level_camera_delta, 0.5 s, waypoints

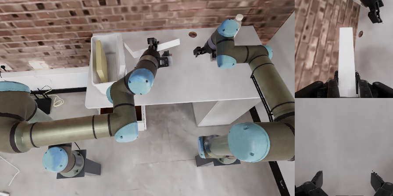R 329 800 691, -3 94 34, -100 -1 -8, 88. L 36 584 555, 21 42 88, 17 88 -45, 29. Camera 914, -1 89 45, 100 1 0

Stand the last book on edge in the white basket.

R500500500 L427444524489485492471
